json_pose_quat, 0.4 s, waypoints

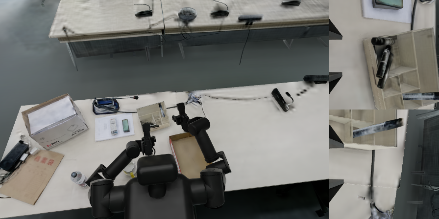R 581 -166 146, 71 17 -68, 22 -97 0, 48. L 437 51 116, 62 1 -79, 2 -100 1, 50. Camera -149 -23 1366, 54 -4 -84, -9 -100 -1
{"right": {"position": [0.581, -0.166, 0.146], "rotation": [0.046, -0.911, -0.102, -0.396], "gripper": 0.048}, "left": {"position": [0.437, 0.051, 0.116], "rotation": [0.000, -0.945, -0.011, -0.327], "gripper": 0.050}}

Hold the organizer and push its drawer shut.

{"done": true}
